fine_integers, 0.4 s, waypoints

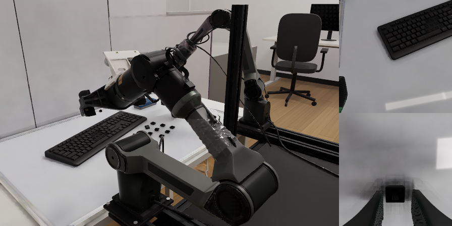R 308 -220 30, -3 -1 -100, -3 -100 1, 25. L 103 291 253, 83 -10 -55, -15 -99 -5, 100. Camera -427 667 480, 61 -70 -36, -75 -66 0
30765,-22024,2951,31294,-532,-412,2469,10271,29136,25331,27240,-2453,14765,10040

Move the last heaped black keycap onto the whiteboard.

31046,-21768,2331,31325,-605,-245,2444,10279,29111,25340,27227,-2455,14760,10040
